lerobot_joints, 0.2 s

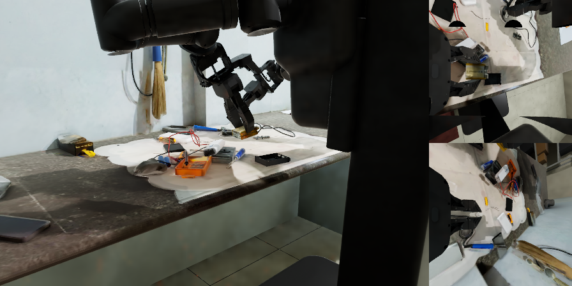R joints -14 -41 16 -114 -6 46 64, 472 -140 85, 22 67 -71, 95 -32 0, 14. L joints -80 60 -87 -150 59 64 -23, 212 50 116, -8 -43 -90, -98 18 0, 51. Camera -558 824 351, 74 -63 -25, -65 -76 0
{"right_j1.pos": -14.2, "right_j2.pos": -41.4, "right_j3.pos": 15.7, "right_j4.pos": -113.6, "right_j5.pos": -6.4, "right_j6.pos": 45.5, "right_j7.pos": 63.9, "right_grip.pos": 13, "left_j1.pos": -79.7, "left_j2.pos": 60.2, "left_j3.pos": -86.6, "left_j4.pos": -150.2, "left_j5.pos": 59.2, "left_j6.pos": 64.2, "left_j7.pos": -22.9, "left_grip.pos": 47}

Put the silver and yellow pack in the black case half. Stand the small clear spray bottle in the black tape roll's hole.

{"right_j1.pos": -19.9, "right_j2.pos": -40.7, "right_j3.pos": 17.7, "right_j4.pos": -104.7, "right_j5.pos": -5.5, "right_j6.pos": 41.2, "right_j7.pos": 66.4, "right_grip.pos": 0, "left_j1.pos": -79.7, "left_j2.pos": 60.2, "left_j3.pos": -86.5, "left_j4.pos": -150.3, "left_j5.pos": 59.4, "left_j6.pos": 64.1, "left_j7.pos": -22.7, "left_grip.pos": 8}
